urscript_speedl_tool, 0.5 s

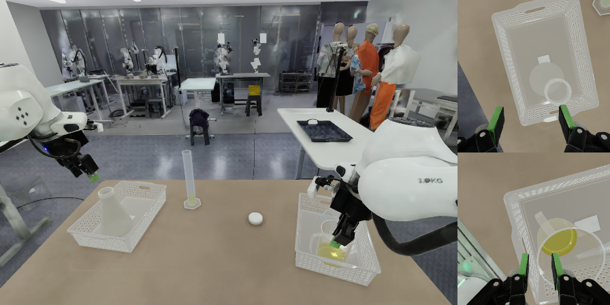R 287 464 408, -13 98 12, 54 -3 84, 29. L -454 365 569, 9 97 24, 93 1 -38, 69. Camera 591, 0 45 90, 100 1 0

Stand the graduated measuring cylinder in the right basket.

speedl(in_tool([-0.084, 0.058, -0.072, 0.00, 0.00, 0.00]), a=5) # right
rq_move(169) # right
speedl(in_tool([0.094, 0.107, -0.003, -0.01, 0.30, 0.02]), a=5) # left
rq_move(48) # left
